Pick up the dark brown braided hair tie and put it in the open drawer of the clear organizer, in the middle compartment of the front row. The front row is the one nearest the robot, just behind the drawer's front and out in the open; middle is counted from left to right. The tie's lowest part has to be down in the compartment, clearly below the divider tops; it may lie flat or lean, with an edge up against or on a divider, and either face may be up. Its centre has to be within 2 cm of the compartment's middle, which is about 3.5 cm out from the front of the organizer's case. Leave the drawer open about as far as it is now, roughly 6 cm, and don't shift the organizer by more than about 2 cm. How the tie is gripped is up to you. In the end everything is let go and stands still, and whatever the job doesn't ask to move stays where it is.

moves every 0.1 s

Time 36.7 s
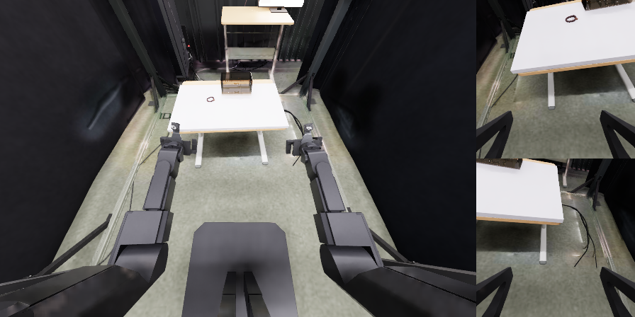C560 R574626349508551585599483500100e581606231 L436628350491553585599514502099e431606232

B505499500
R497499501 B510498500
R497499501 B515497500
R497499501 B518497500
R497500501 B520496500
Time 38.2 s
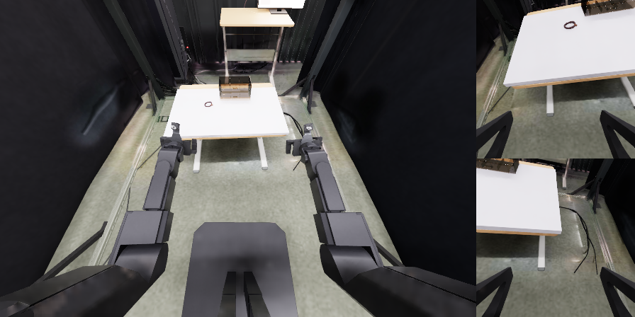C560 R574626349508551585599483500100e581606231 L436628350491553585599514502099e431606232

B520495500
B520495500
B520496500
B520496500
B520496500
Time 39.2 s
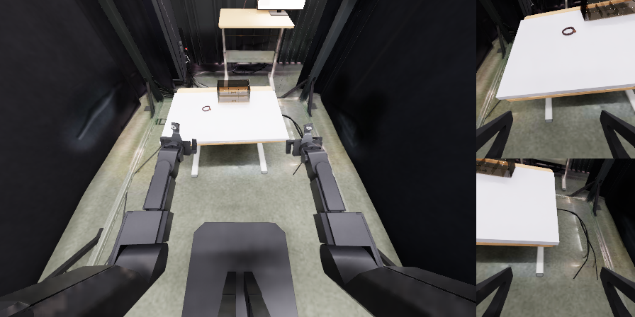C560 R574626349508551585599483500100e581606231 L436628350491553585599514502099e431606232

B520496500
B520496500
B520496500
B520495500
B520495500
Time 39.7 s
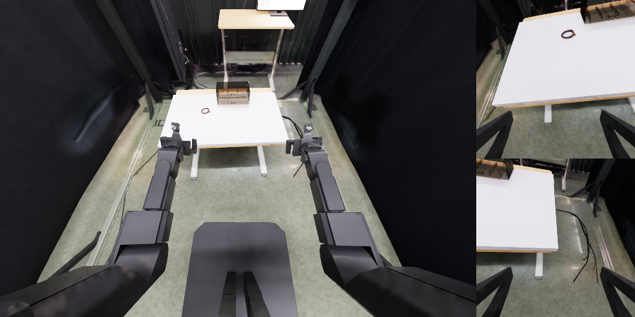C560 R574626349508551585599483500100e581606231 L436628350491553585599514502099e431606232

B520495500
B520495500
B520496500
B520496500
B520496500
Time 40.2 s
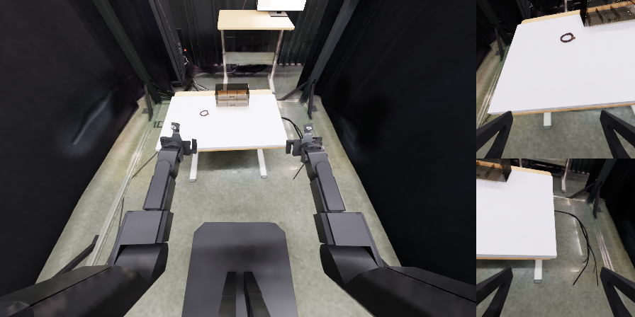C560 R574626349508551585599483500100e581606231 L436628350491553585599514502099e431606232

B520495500
B520495500
B520495500
B520495500
B520496500
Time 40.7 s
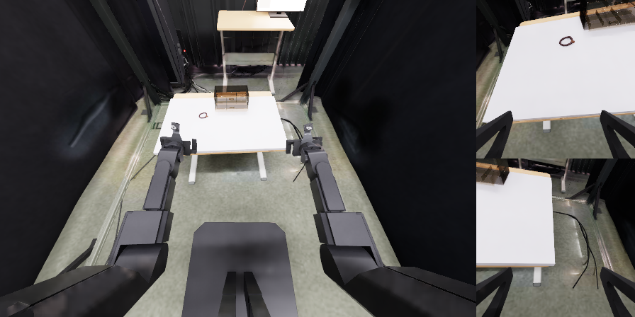C560 R574626349508551585599483500100e581606231 L436628350491553585599514502099e431606232

B520496500
B520496500
B520495500
B520495500
B520495500
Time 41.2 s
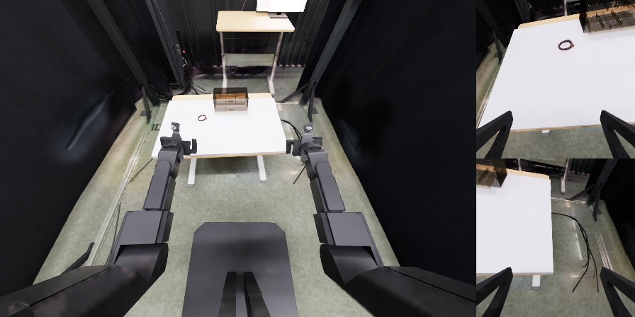C560 R574626349508551585599483500100e581606231 L436628350491553585599514502099e431606232

B520495500
B520496500
B519496500
B519496500
B519495500
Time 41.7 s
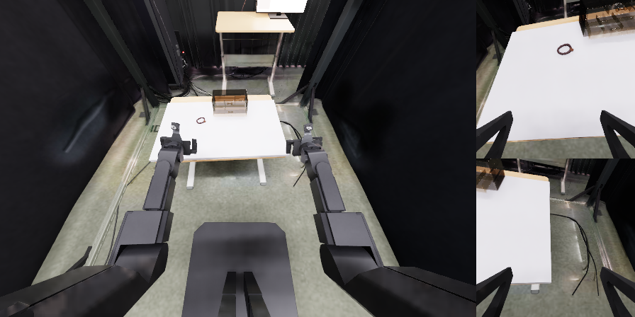C560 R574626349508551585599483500100e581606231 L436628350491553585599514502099e431606232

B520495500
B520495500
B520495500
B520496500
B520496500
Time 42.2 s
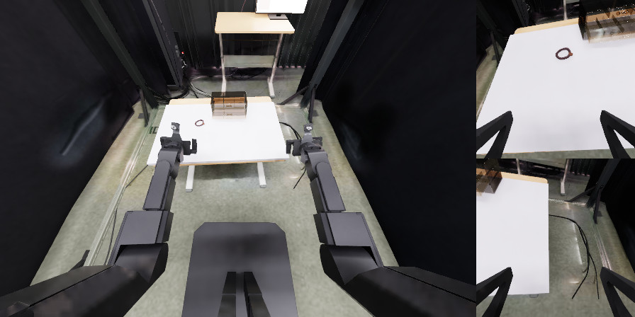C560 R574626349508551585599483500100e581606231 L436628350491553585599514502099e431606232

B520496500
B520495500
B520495500
B520495500
B520495500
